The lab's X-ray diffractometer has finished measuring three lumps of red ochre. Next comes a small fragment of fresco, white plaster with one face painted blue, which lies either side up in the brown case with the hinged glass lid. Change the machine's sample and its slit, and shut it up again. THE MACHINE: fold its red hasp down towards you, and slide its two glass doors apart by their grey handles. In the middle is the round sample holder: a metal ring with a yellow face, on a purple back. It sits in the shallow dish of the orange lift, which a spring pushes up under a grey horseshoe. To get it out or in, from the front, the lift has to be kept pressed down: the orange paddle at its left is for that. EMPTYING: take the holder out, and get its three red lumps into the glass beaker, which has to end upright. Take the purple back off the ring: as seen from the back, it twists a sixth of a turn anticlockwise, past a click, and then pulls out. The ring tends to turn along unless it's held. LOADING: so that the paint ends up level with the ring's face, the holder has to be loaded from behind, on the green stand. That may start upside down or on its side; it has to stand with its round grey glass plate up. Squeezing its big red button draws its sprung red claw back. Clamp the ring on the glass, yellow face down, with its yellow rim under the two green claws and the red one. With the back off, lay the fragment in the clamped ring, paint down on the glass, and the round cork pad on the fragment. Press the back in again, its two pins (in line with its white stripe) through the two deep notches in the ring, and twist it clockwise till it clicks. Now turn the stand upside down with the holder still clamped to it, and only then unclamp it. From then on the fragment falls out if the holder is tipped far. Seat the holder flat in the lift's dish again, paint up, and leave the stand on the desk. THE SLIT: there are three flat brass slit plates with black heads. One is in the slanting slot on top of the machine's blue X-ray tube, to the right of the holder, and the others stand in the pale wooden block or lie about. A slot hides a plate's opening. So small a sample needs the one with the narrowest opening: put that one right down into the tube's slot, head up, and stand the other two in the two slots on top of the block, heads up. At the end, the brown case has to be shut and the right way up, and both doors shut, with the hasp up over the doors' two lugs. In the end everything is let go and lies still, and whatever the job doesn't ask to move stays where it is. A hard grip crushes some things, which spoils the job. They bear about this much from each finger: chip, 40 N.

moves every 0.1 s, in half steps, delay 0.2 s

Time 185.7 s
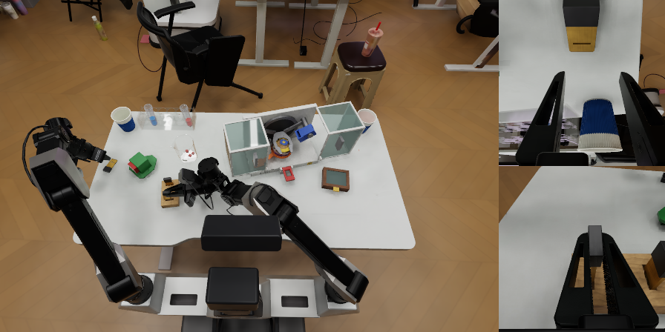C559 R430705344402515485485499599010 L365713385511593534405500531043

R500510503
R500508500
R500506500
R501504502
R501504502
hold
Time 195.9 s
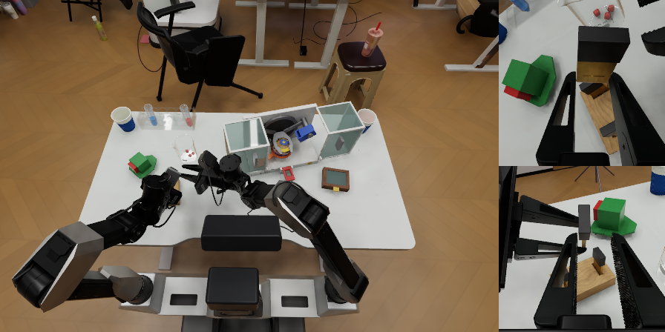C559 R446683355404508525526510596026 L436692355502545589584548474026

R474498501
R489500499
R497498500500500500474
R497496500500500500474
R500498503500502500487
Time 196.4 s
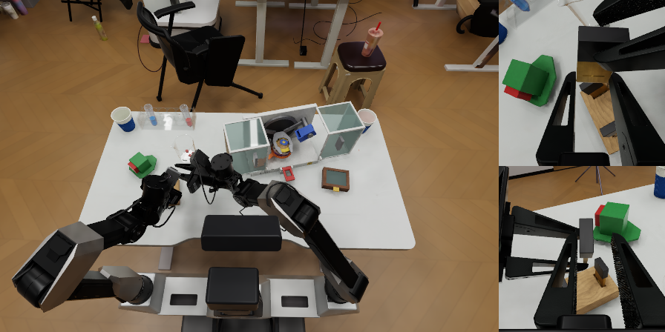C559 R440684355403508525525510596020 L436692355502545589584548474026

R498498501500502500492
R498498501500502500492
R500498503500502500492
hold
hold
hold
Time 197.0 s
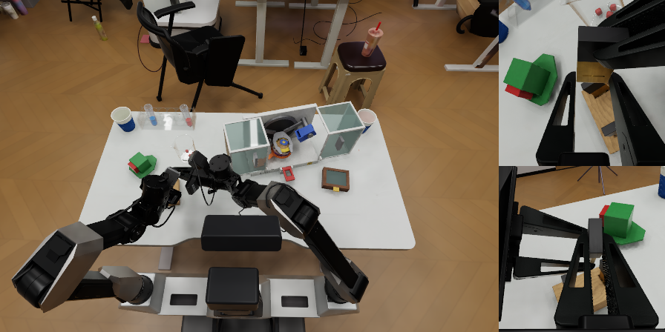C559 R440683354403508524525510596010 L436692355501545589584548474026

hold
L500502500500500500520
L500500500500500500520
L499500498500500500515
hold
hold
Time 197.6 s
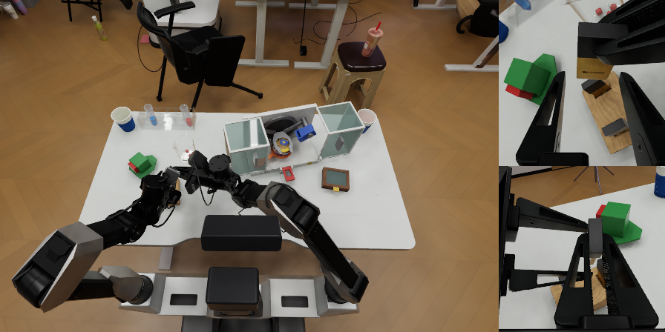C559 R440684355404508526527510596010 L436692355501545589584548474044

hold
hold
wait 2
L500488473
L501474446
L502462432
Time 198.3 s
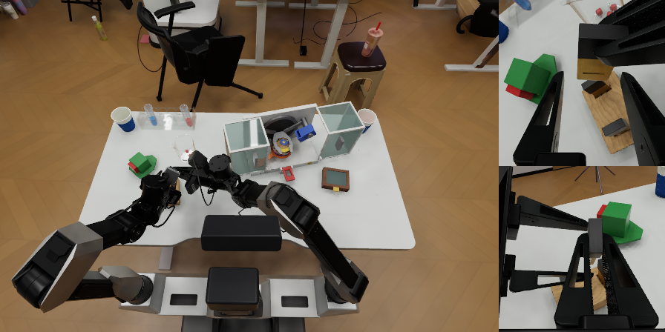C559 R440684355404508526526510596010 L436692354501545589584548475045

L503460431
L504474459
L505486485
hold
hold
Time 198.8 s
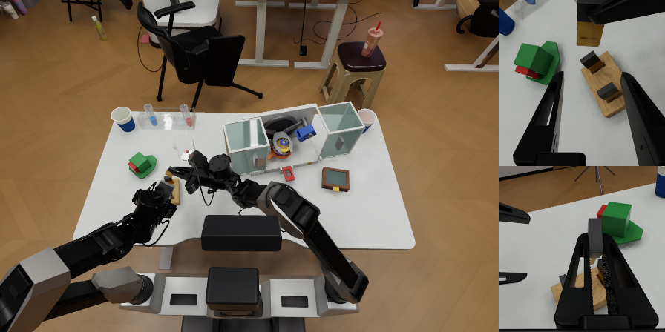C559 R440684355404508526526510596010 L436685341502545589584548474045

hold
R532462504508480509492
R566424509516460515492
R594396532526470517492
R598390536532482515492
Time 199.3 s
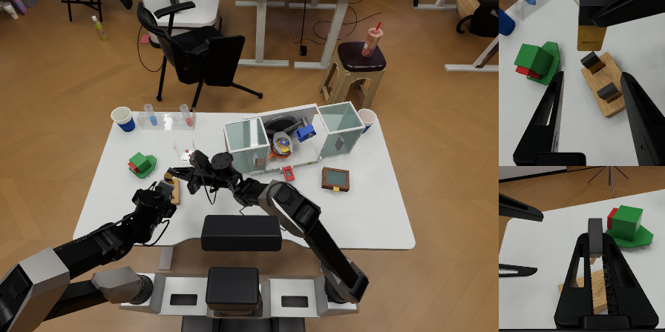C559 R442681353401505514514508599010 L436685341502545589584548474045

R596396528535492512492 L541488528502494490493
R596404528535498509492 L582476553507488481493
R600408532534508508492 L614480563507488478488
R604414539531516505492 L621488556507490478491
R604428549526532499492 L626496546508492479487
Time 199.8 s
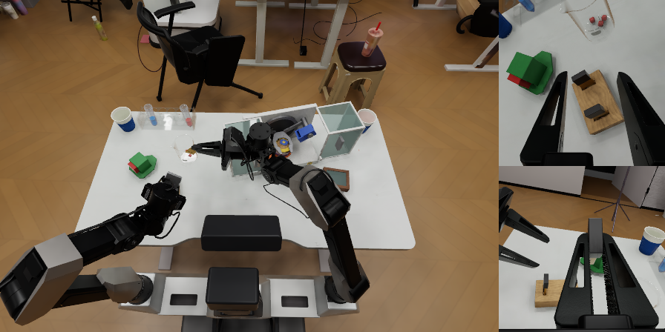C559 R465656360400493500502480598010 L444682348499542591590541482037

R605438559520546496492 L628502539510492478491
R605466571508560491492 L631514528510492478488
R604492579497570487492 L632520520509492476492
R600526575487572482492 L633530509509496476489
R595546566483572480492 L630532500510496478493
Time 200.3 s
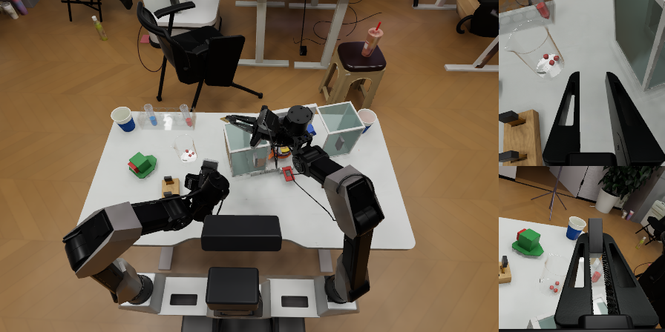C559 R490642375407494536535464586010 L473681358497534594598522495018

R595564550479570479492 L627542490510494478488
R595572539477568477492 L627546481511496477491
R601578524478568474492 L580534485505500488500
R604582512478568474492 L533518492
R605580493479566470492 L503496500
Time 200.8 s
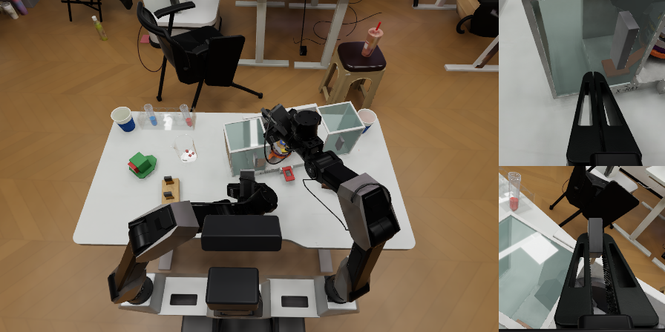C559 R515656391448517584576464554010 L502690357498527596600502502000

R606576481479564467492 L498494501
R558544481488536481492
R512516489495508494492
R493500495
R495498497
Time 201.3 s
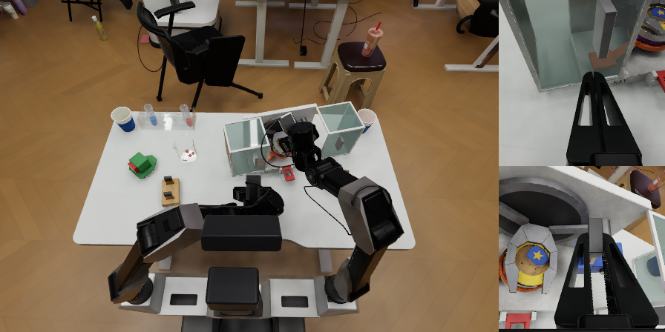C559 R539671392499536593586452519010 L505691356499526596600501501000

R497500497
R497500497
R496498498
hold
hold
hold
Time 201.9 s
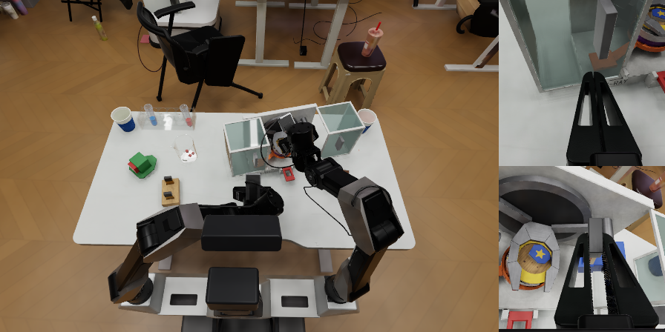C559 R538672391499536593586452520010 L505691356499526596600501501000

hold
R499516511
R500530524
R504534523
R509538516
R514528509
R514518507
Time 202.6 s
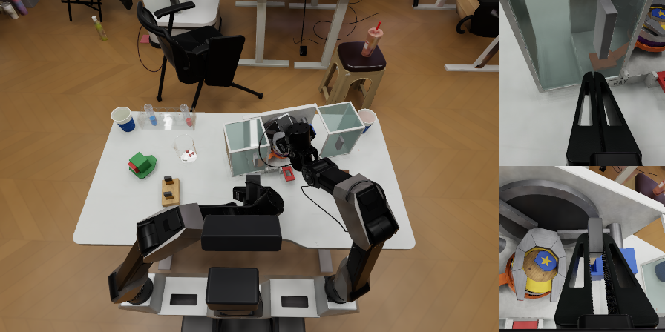C559 R537675394497536593586453521010 L505691356499526596600501501000

R510512505
R508506503
R505502503
R504502502
R504502502
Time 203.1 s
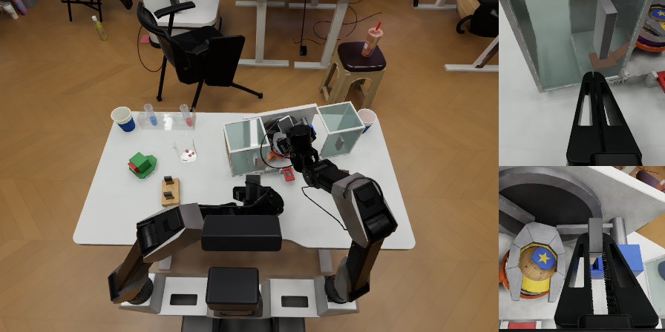C559 R538678395497536593586453521010 L505691356499526596600501501000

R504502502
R504502502
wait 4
R504502502
R508504503500498500492
R510508502
R510512502
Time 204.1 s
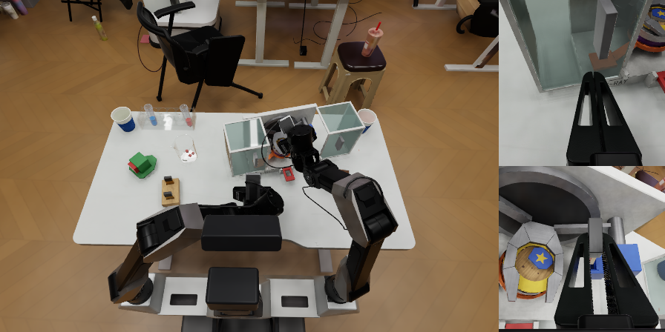C559 R539678395497536593586453521010 L505691356499526596600501501000

R508516501
R511520501
R507514499
R503508500
hold
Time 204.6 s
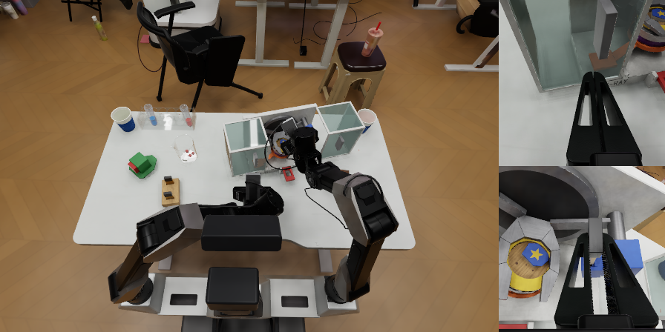C559 R541681395497536593586453521010 L505691356499526596600501501000

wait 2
R501502502496502498492
R501504504490504498492
R501510504486506496492
R501510504486508496492
R501510504488508495492
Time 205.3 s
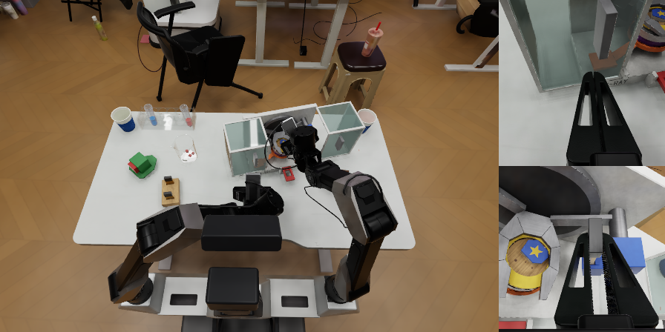C559 R541682396498539592585453522010 L505691356499526596600501501000

R502510506488508495492
R502508506489506496492
R502510506489506496492
R507516505492504497492
R511524504496502498492
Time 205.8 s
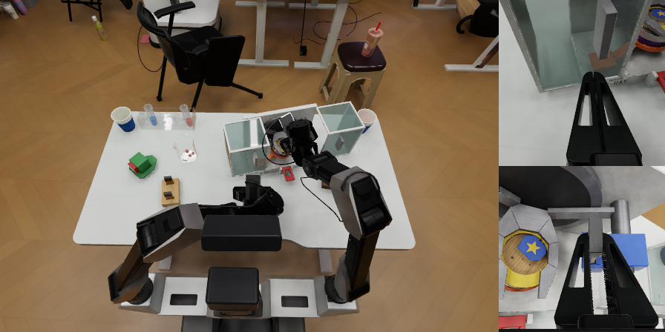C559 R542684398504548588585453522010 L505691356499526596600501501000

R507516502
R504508499
hold
hold
hold
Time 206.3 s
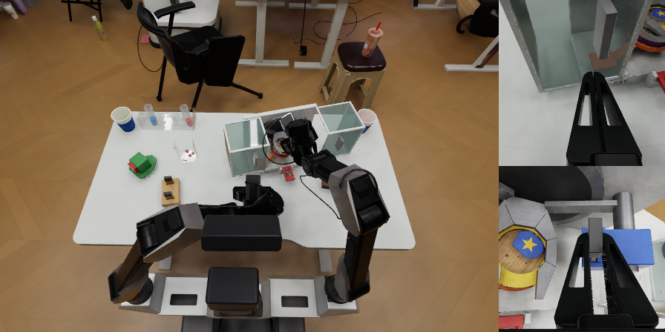C559 R543687398506549587585453521010 L505691356499526596600501501000

R500500500500500500518
R500500500499500498518
R500500500500500500514
hold
hold
hold
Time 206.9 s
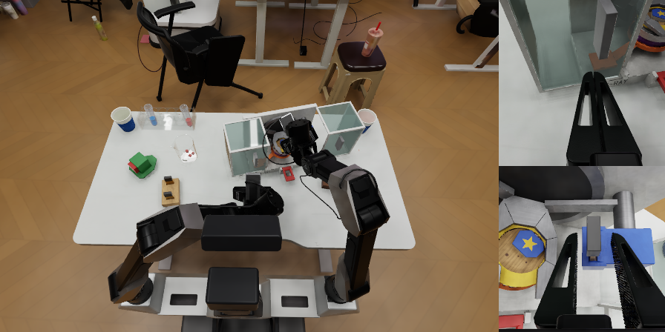C559 R543687398506550587585453521026 L505691356499526596600501501000

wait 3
R497488479
R497476457
R495464443
R491460441
R494478463
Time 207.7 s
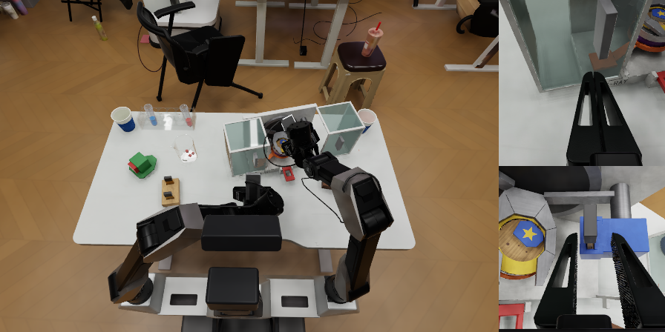C559 R544685394506550586585453521026 L505691356499526596600501501000

R495492486
hold
R499504498
hold
hold
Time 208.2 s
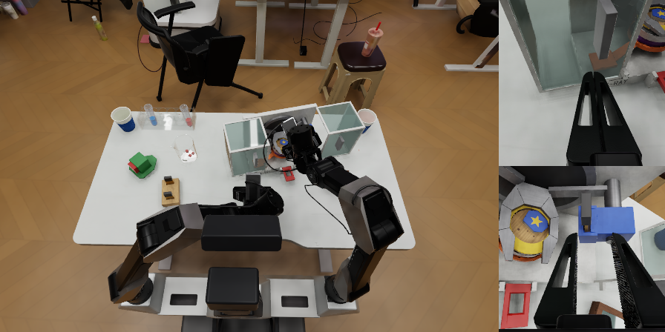C559 R543680388505549587586453521026 L505691356499526596600501501000

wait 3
R536496468498490515500
R571492438498480531500
R609496412496490535492
R611506402494498532492
R605532405490502538489
R603542417493504546493
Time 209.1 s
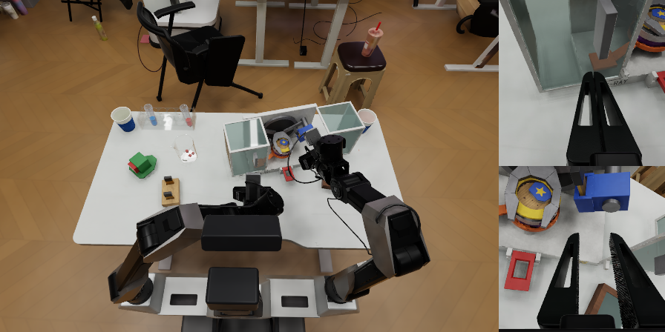C559 R554680376485551585590471533022 L505691356499526596600501501000

R611538475509504543492
R617530527520506538500
R625532566527506524491
R625536579530504513494
R579528550518504505500
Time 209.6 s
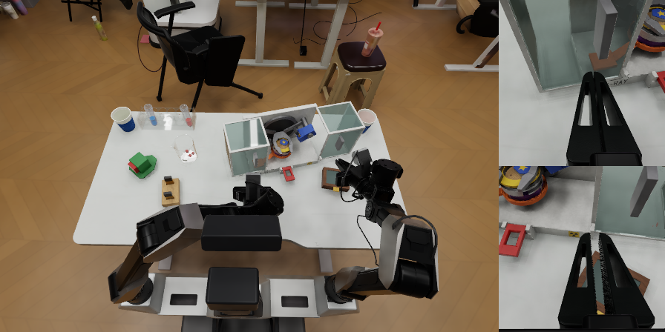C559 R577686369466536587593500537004 L505691356499526596600501501000

R536522516
R507498499
R502492499
R500494500
R502496499
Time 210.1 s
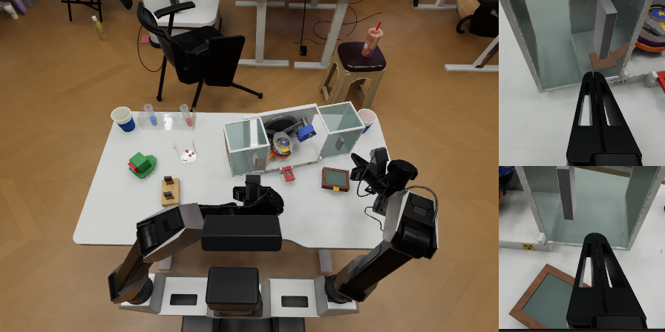C559 R590691377467527590594501534000 L505691356499526596600501501000

hold
hold
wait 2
R493498525 L493498528
R487498552502500499500 L485498556
R480498565 L483498568503498497500
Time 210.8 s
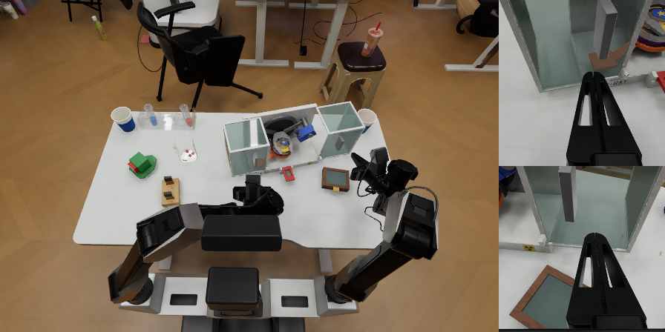C559 R590691377466526591594501535000 L504690357499526596600501501000

R476498564 L487498564
R468498536503494500500 L514504541500504500500
R460498512503492500500 L537504524500510500500
R444500494500488500500 L567498519502516499500
R427502484497484500500 L587500520500518500500
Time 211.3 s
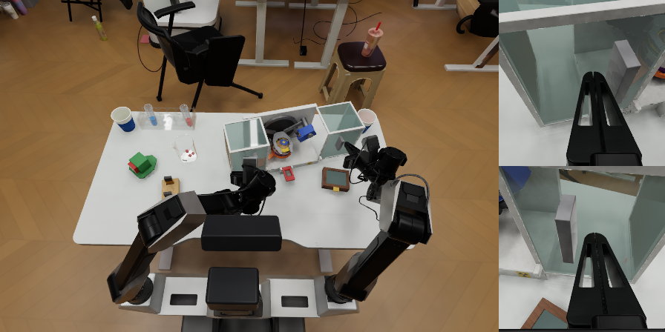C559 R585690388465524590593499536000 L503690370500526597600500500000

R408500477498478501500 L587500517499518498500
R401500475500478500500 L574500512500516497500
R401502475500478500500 L551498506500510497500
R400502474500476500500 L540500503502508499500
R418502479498480501500 L524500500
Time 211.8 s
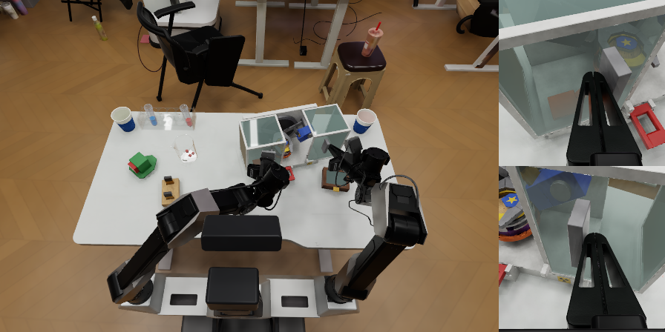C559 R568690385455525586588499547000 L519690374511526596599500488000

R437502483498484501500 L514500498
R458500489500490500500 L509500495
R465502491500494500500 L509500495
R478500493 L507500496
R486500496 L507500496
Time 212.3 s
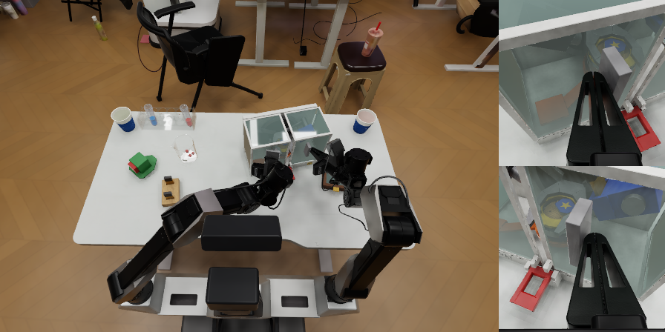C559 R554690381445525580582499557000 L522690375513525596599500487000

R495502497 L507500496
R495500497 L506500498
R495502497 L504500499
R495500497
R495502497
